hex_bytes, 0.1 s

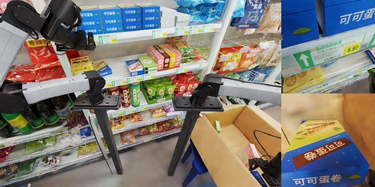R 562 734 198, -8 99 -12, 5 -11 -99, 97. L -252 196 547, 1 54 84, 100 -1 -1, 98. Camera 419, -1 65 76, 100 2 0

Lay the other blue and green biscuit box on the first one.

8047FD81A80080080000D800800800800800800000
